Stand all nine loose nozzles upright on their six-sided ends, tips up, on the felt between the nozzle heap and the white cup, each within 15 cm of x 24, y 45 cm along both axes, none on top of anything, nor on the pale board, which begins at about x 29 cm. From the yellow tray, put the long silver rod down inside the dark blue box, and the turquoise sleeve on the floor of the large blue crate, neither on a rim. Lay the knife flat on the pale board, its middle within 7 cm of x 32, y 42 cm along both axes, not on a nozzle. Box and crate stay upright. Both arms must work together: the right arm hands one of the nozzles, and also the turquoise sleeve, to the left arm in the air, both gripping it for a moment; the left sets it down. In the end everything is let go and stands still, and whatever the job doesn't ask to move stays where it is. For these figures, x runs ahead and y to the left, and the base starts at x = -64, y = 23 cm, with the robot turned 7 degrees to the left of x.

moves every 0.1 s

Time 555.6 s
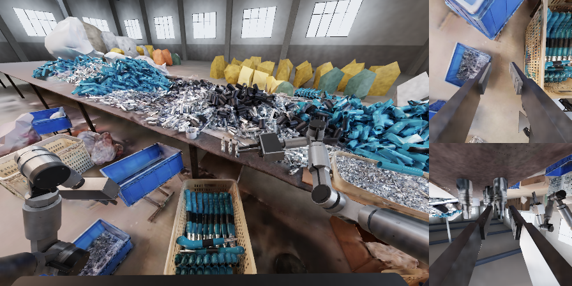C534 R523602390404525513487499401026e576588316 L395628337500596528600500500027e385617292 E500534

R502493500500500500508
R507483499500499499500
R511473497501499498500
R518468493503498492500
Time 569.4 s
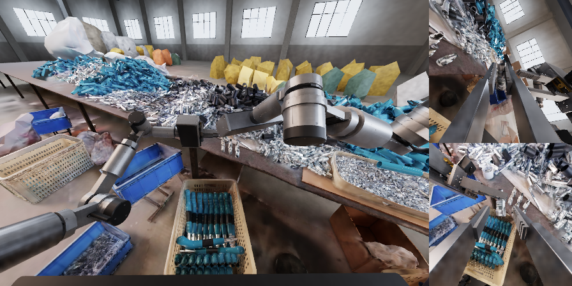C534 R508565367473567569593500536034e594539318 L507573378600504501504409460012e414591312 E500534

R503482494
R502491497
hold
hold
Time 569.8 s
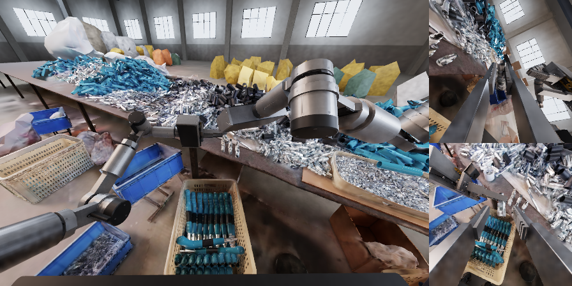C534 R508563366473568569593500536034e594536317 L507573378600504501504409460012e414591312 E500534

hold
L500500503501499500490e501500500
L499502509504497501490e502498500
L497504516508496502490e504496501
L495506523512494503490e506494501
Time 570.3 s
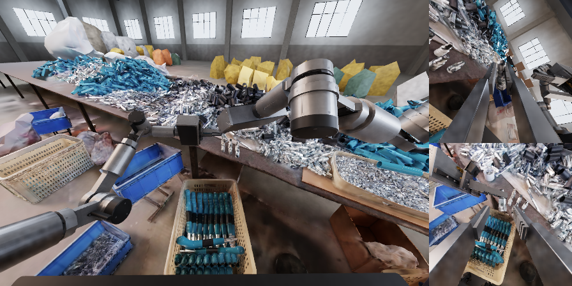C534 R508563366473568569593500536034e594536317 L506574381600506504507412454012e415591313 E500534

L494508529516492505490e507494501
L493510533519492507490e508492501
L491513534520492509490e509490501
L490514534520492510490e510492500
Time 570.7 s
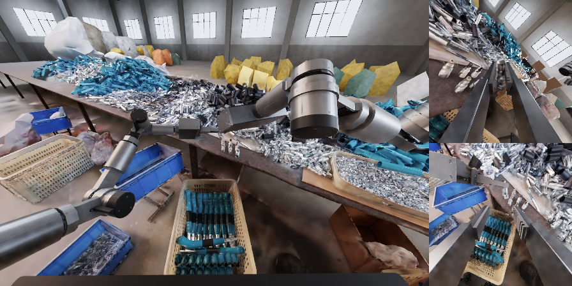C534 R508563366473568569593500536034e594536317 L502580397597514521525432431012e419587313 E500534

L490515533521492511490e511491500
L490517530521493513490e512491500
L490517527520495514490e511489500
L491517524519497514490e510488501
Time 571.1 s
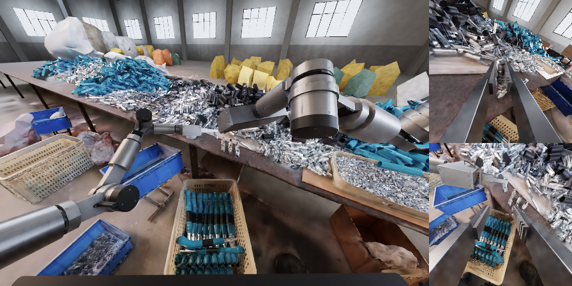C534 R508563366473568569593500536034e594536317 L498587410590523536542464417012e424583313 E500534

L492516520518498514490e509489500
L493515516516499514490e509492499
L495514512514500512490e508493499
L496511509511500510490e507494499
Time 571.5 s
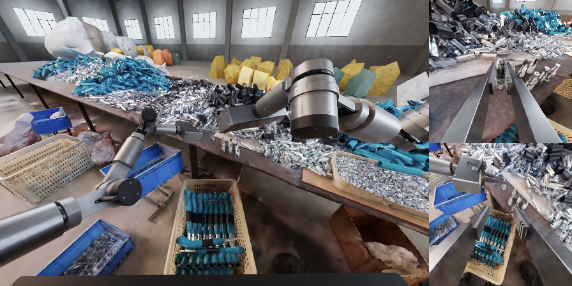C534 R508563366473568569593500536034e594536317 L495594416584531543548493412012e427580313 E500534

L497508506507500508490e505495499
L499503503504500504490e502496500
Le500498500
hold
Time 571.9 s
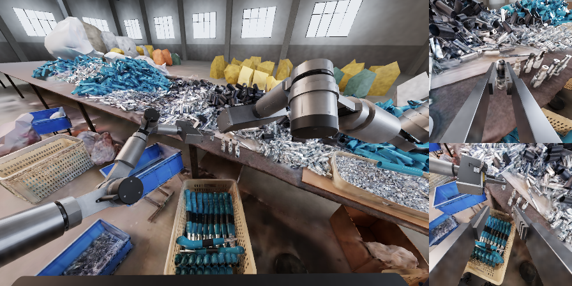C534 R508563366473568569593500536034e594536317 L494595417583534545548500412012e429579313 E500534

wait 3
L500503500
L500506500
L500508500
L500509500500501500490
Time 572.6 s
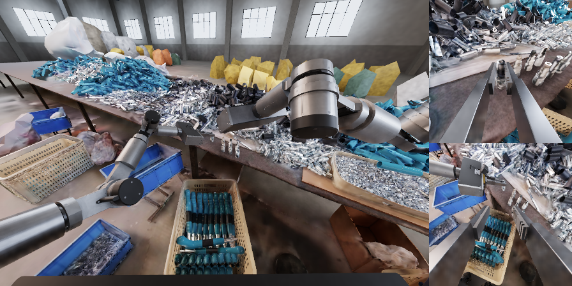C534 R508563366473568569593500536034e594536317 L495598417583534545548500412012e428580312 E500534

L500508500e492503502
L499508501
L500506500
L500503500
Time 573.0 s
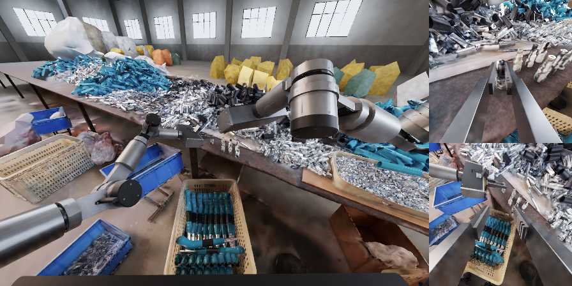C534 R508563366473568569593500536034e594536317 L495601417583534545547500412012e427581313 E500534

L500501500500500500516
L500500500500500500516
L500500500500500500513
hold
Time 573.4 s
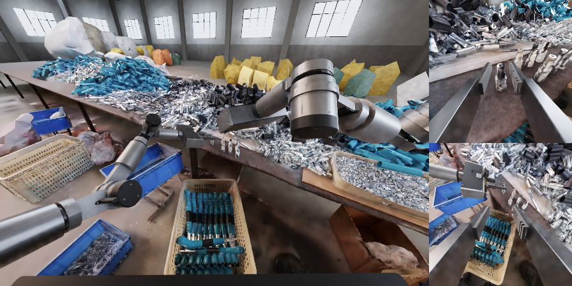C534 R508563366473568569593500536034e594536317 L495601418583534545547500412027e427581313 E500534

hold
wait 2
L495491497
L490482494
L480469489500500500522e496511498
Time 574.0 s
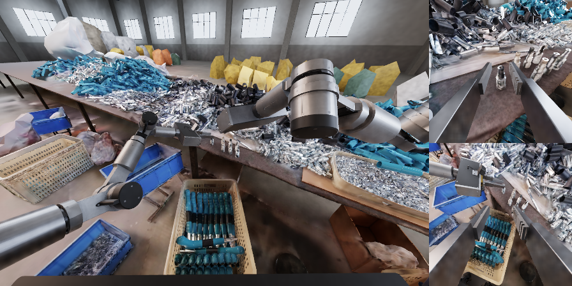C534 R509563366473568569593500536034e594536317 L491596415583534544547500412032e427583312 E500534

L472458485500500500522e493509499
L471462484500500501513
L472464485
L480473489
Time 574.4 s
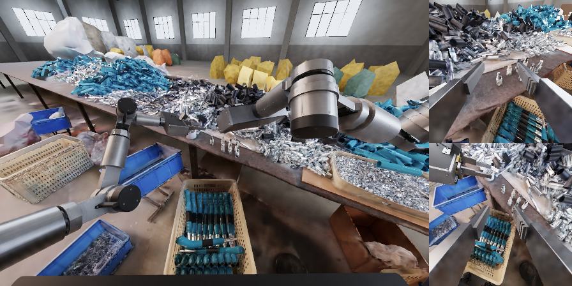C534 R508563366473568569593500536034e594536317 L480579409583534544547500412049e425585312 E500534

L487482494
L494492498
L498498499
hold
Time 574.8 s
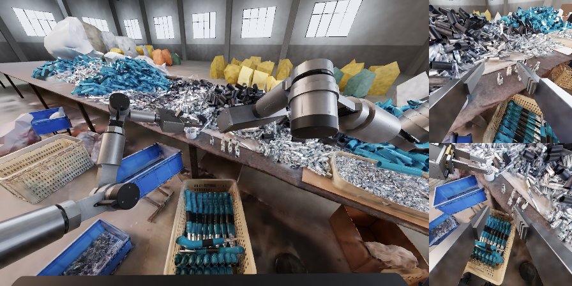C534 R508563366473568569593500536034e594536317 L478577408583534544547500412049e424584313 E500534

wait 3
R505501503500499499500e505499499
R519505509501499496500e517497497
R538511515501499492500e531493493
R557517519500499488500e544490487
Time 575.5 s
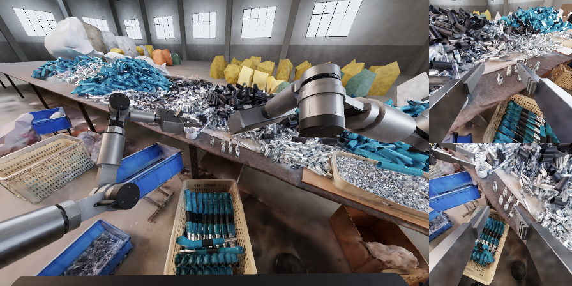C534 R520566371478569569592491538034e604534315 L478577408583534544547500412049e424584313 E500534

R575521521498499487500e555488480
R588525517496499487500e563489472
R596528510494500489500e565492463
R599531500493500491500e565495455
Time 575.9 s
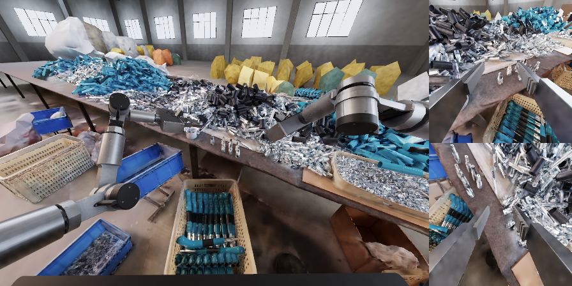C534 R558578377490576564588477542034e629531302 L478577408583534544547500412049e424584313 E500534

R596534490492500494500e561498449
R585534481491501498500e553503447
R575534474492501502500e547507445
R561531473493500504500e538510448
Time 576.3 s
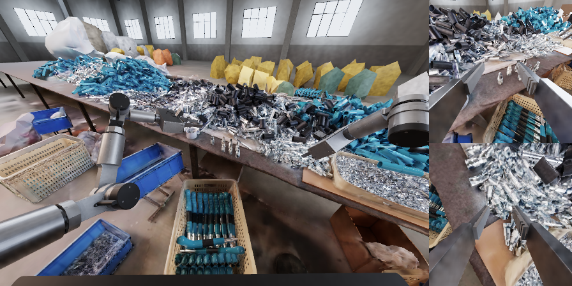C534 R592593368491584554587480545034e651532281 L478577408583534544547500412049e424584313 E500534

R545526474494500505500e528511456
R530518480497501505500e519509467
R517511487498501503500e510506480
R506504495e503502493
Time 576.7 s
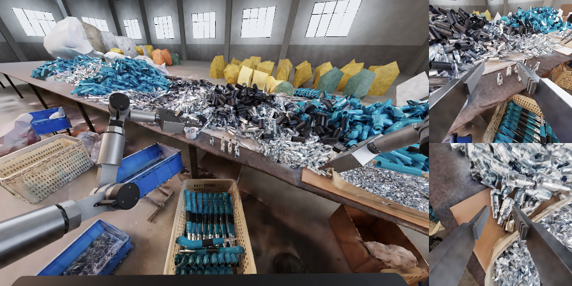C534 R604601361488586549588487545034e659536268 L478577408583534544547500412049e424584313 E500534

hold
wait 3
R497499502500501502491
R495499504499502504491
R493500505497503505500
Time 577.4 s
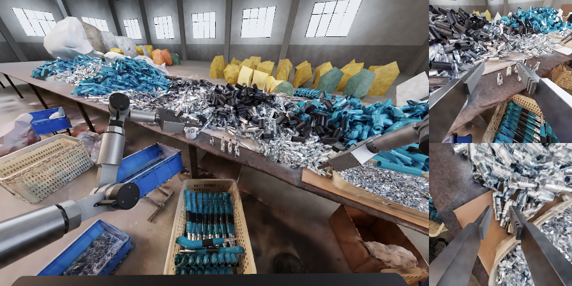C534 R602600361485586549589490544025e659535268 L478577408583534544547500412049e424584313 E500534

R491501506497504506500
R491504505497504506500
R493506504498503505500
R496508503499502503500
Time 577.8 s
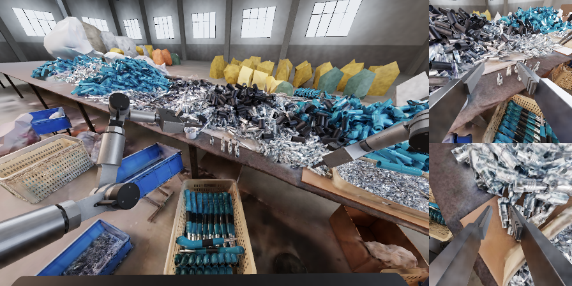C534 R599602363481586546592499540025e658536271 L478577408583534544547500412049e424584313 E500534

R499508501
R500508500
R500507500
R500505500
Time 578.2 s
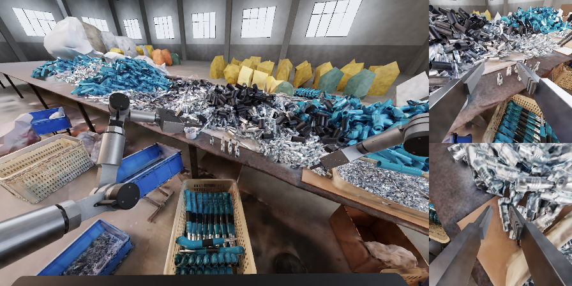C534 R599605364480586547592500539025e658536272 L478577408583534544547500412049e424584313 E500534

R500503500
R497503498
R494504496
R493504496
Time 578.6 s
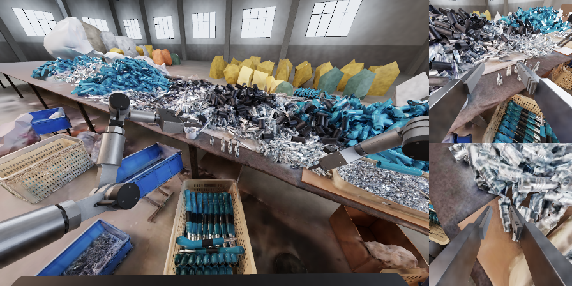C534 R597605364480585548592499539025e658537272 L478577408583534544547500412049e424584313 E500534

R494503496
R497498494
R501493492
R504488490
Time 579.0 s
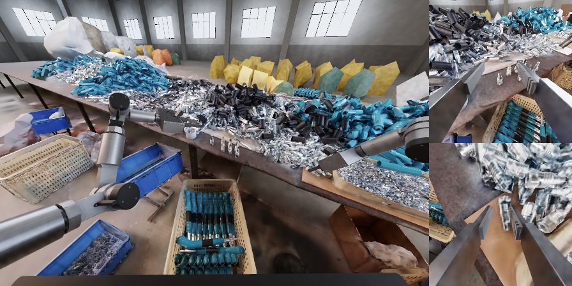C534 R596605361480586546592500539025e658536271 L478577408583534544547500412049e424584313 E500534

R506483490
R505487493
R503491495
R501496498
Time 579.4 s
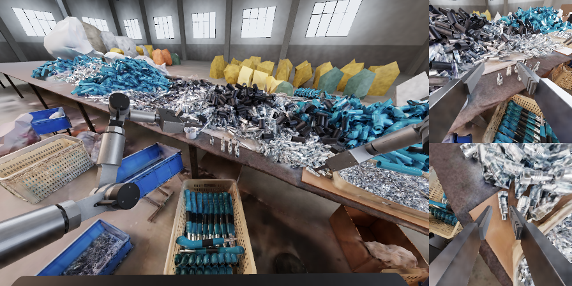C534 R598601358481587546592500539025e659536268 L478577408583534544547500412049e424584313 E500534

hold
hold
hold
R502503500499498500493
R504506500499496500493
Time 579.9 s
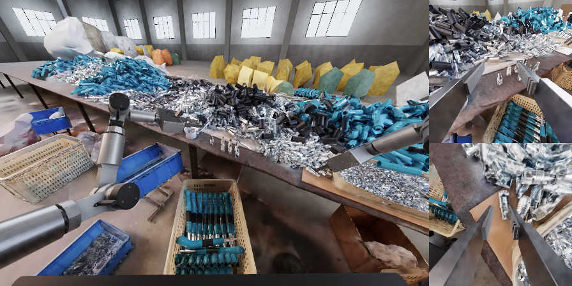C534 R598601357480587545591500542020e659536268 L478577408583534544547500412049e424584313 E500534

R505509501500496500500
R505510501500496500500
R503510500
R500510500
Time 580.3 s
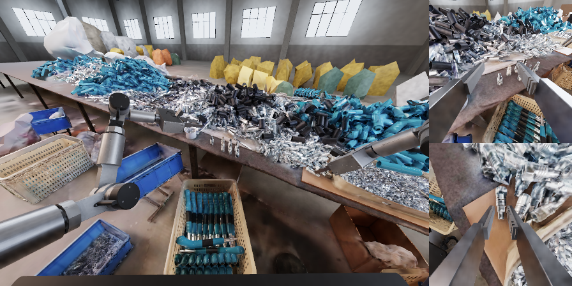C534 R600605358477587545589500546019e660538267 L478577408583534544547500412049e424584313 E500534

R499510500
R500510500
R500507499
R500504499
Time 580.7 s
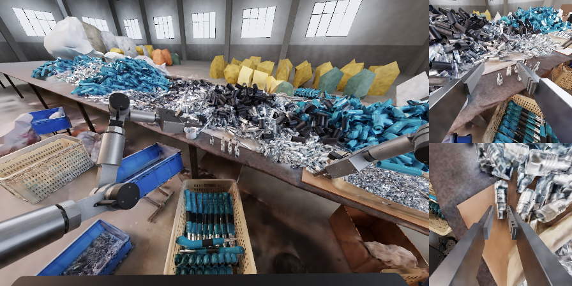C534 R600608358477587545589500546019e660539267 L478577408583534544547500412049e424584313 E500534

R500502500500500500481
R500500500500500500481
R500500500500500501490
R500500500500500500490
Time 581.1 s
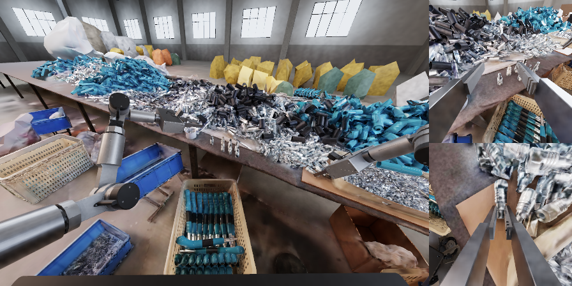C534 R600609358477586545589500546011e660539267 L478577408583534544547500412049e424584313 E500534

R501499501500500500490
R500492501
R500485500
R494472504498503502490
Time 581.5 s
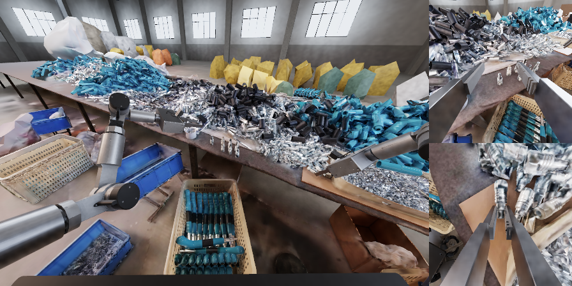C534 R600605358477587543589501545011e660537267 L478577408583534544547500412049e424584313 E500534

R488462508497506505490
R479459512495509509490
R473458516493512511490
R473461516493512511490
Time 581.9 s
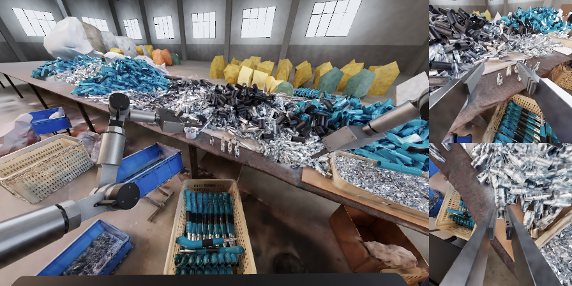C534 R591588364471587540594517530011e654531275 L478577408583534544547500412049e424584313 E500534

R474464514493512512490
R479470512493512512490
R484477509493512511490
R489485506494510509490
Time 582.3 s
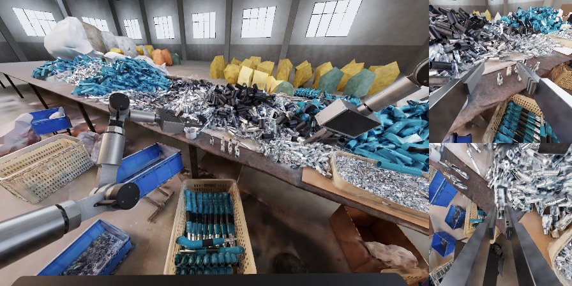C534 R583577368464586537593535509011e648527282 L478577408583534544547500412049e424584313 E500534

R493491504496507507490e497502506
R497496502498503503490
hold
hold
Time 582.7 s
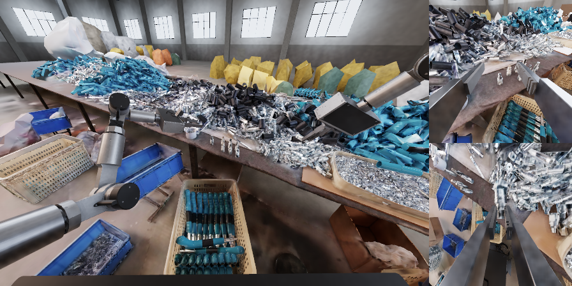C534 R581574369461585536592540504011e647527283 L478577408583534544547500412049e424584313 E500534

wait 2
R500500500500501501490e501500499
R497501502499503502490e500501501
R493502504498505504490e498501503
R490504506496507507490e498502505
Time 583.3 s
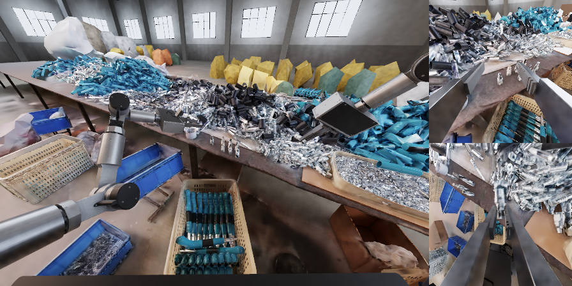C534 R579575371460584537590544498011e647527284 L478577408583534544547500412049e424584313 E500534

R487505509495510509490e497503506
R484506510494512509490e496503508
R481507511493513511490e495504509
R480508512492515513490e496505509
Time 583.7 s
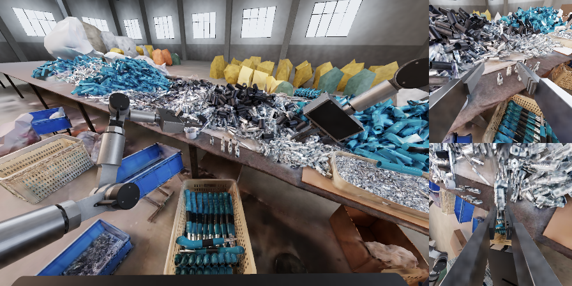C534 R572578375453580537579557477011e645529287 L478577408583534544547500412049e424584313 E500534

R478508513491517514490e495506510
R476509514490517515490e494507511
R475510515489518516490e493508512
R475510515487519517490e493508512
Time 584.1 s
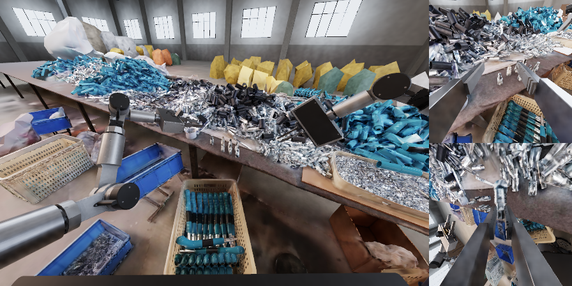C534 R563581381446575538557566451011e643532291 L478577408583534544547500412049e424584313 E500534

R476511514486519517490e493509512
R476511514486519518490e493510512
R475511514485519518490e492510512
R475511514485519518490e491510512
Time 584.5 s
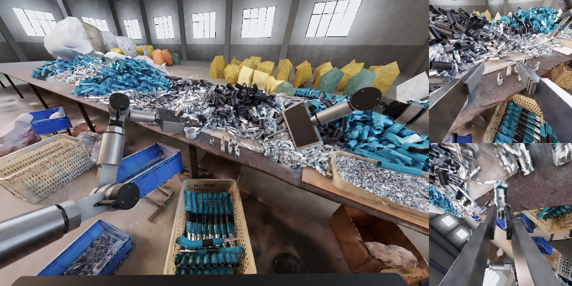C534 R551586388437567540515561422011e639537297 L478577408583534544547500412049e424584313 E500534

R477512514485518518490e492511511
R479511513484517518490e492511511
R480510512484516517490e492511510
R481510511485515516490e493511509
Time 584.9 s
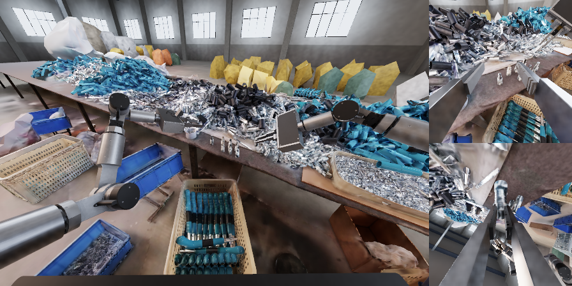C534 R543591393431559542479539410011e636541301 L478577408583534544547500412049e424584313 E500534

R482510510486514515490e493511508
R485509509487513514490e494510507
R487508508488512513490e495509506
R489507507489510511490e495508505
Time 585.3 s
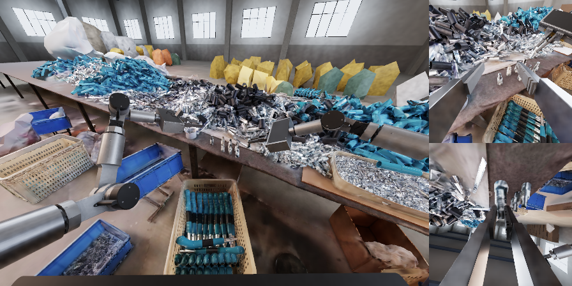C534 R536595397428553545456515411011e634546304 L478577408583534544547500412049e424584313 E500534

R491506506490508510490e495507505
R493504504492507508490e497505503
R495503503495505505490e498503502
R497502502498502503490e498502502
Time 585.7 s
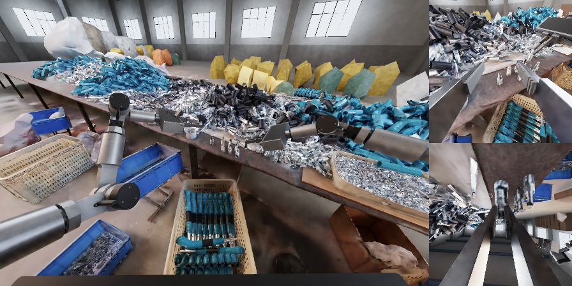C534 R534596399427550546447501415011e632548306 L478577408583534544547500412049e424584313 E500534

Re499501501
hold
hold
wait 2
R500502500
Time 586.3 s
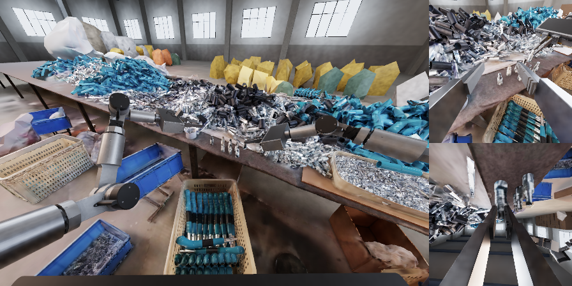C534 R533597399426549546447500415011e632548306 L478577408583534544547500412049e424584313 E500534

R501505500
R501508499
R501509499499500500490
R501508499
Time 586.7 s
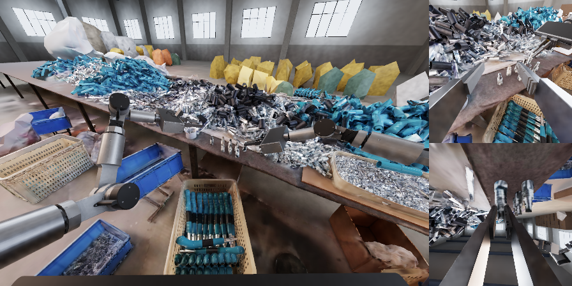C534 R533600398426550545447500415011e632550306 L478577408583534544547500412049e424584313 E500534

R500508499
R500506500
R500504500
R500502500500500500514
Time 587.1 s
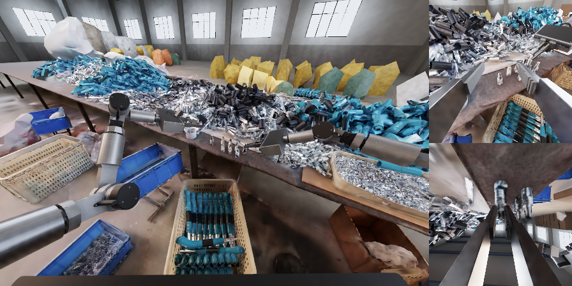C534 R533603398426550545447499415012e632551306 L478577408583534544547500412049e424584313 E500534

R500500500500500500514
R500499500500500500511
hold
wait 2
R501495499
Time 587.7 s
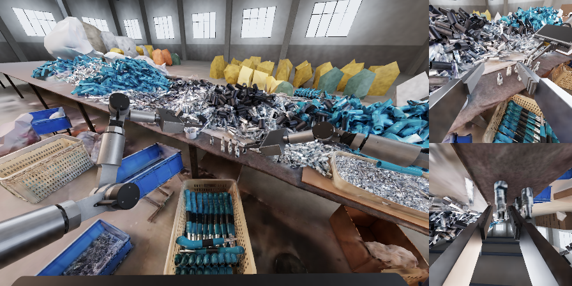C534 R533603398426550545447499415023e633551306 L478577408583534544547500412049e424584313 E500534

R503490498
R507482496501499499500
R511474494502498497500
R516470491504494492500
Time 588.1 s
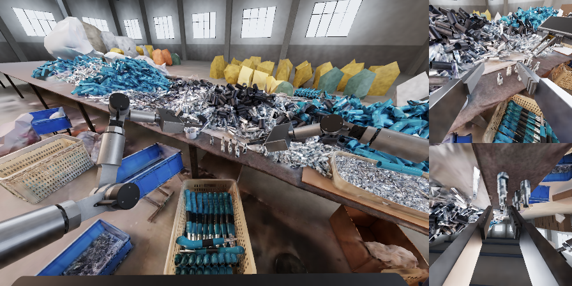C534 R537595396427552544450503413023e635546304 L478577408583534544547500412049e424584313 E500534

R519471489507490488500
R520470489508490487500
R520471490508490487500
R518472490508489487500
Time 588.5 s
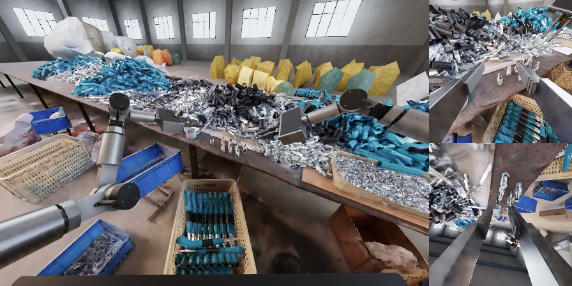C534 R545583391431561539467522408023e636538301 L478577408583534544547500412049e424584313 E500534

R516475491507489487500
R513481492507489487500
R510484494508489487500
R507489496506492490500
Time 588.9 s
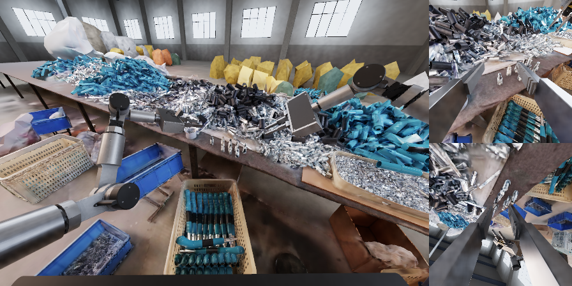C534 R551576388437569536486535407023e635533300 L478577408583534544547500412049e424584313 E500534

R504492498504494492500
R502497499502497496500
hold
hold
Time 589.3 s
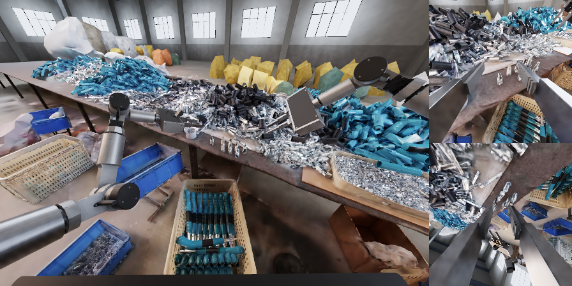C534 R552574388440572535493539408023e633531300 L478577408583534544547500412049e424584313 E500534

hold
R501501499501499499500e500499499
R504504497504496495500e501497498
R508509493507492489500e501494496
R513514490509488484500e501490494
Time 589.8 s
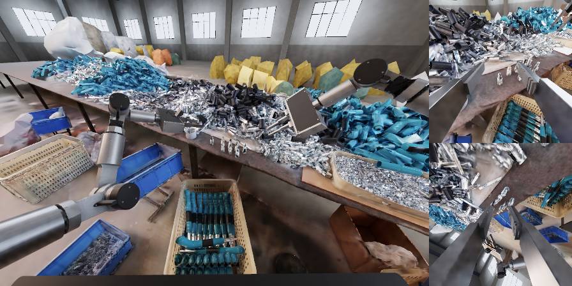C534 R554576386445575536506547412023e634529299 L478577408583534544547500412049e424584313 E500534

R518518487511484480500e501488493
R522520485511481476500e502487491
R527521484511479474500e502485490
R533522482512477472500e504483486
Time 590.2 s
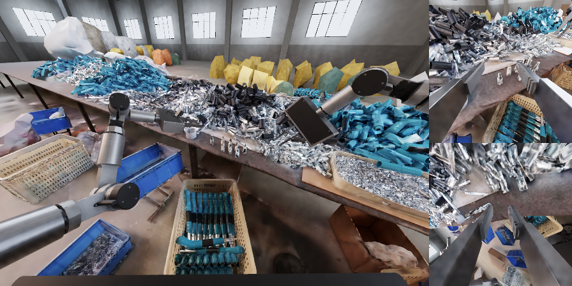C534 R565586379464586536550551429023e635523294 L478577408583534544547500412049e424584313 E500534

R538521481511475471500e505483485
R539519480508474470500e503484485
R543518480507474470500e503484485
R544516480505474471500e504485484
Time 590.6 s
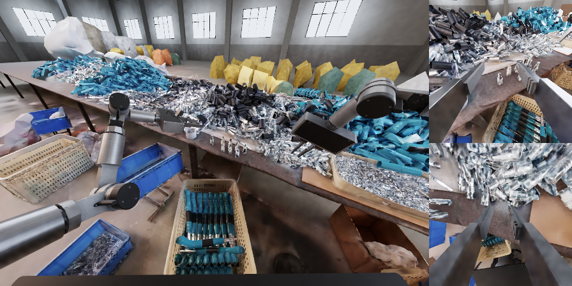C534 R582594371490592538590525464023e637516288 L478577408583534544547500412049e424584313 E500534

R542513480502475473500e503486484
R541510480501477475500e503486484
R537508481500480478500e503488485
R532506484498483481500e502491488
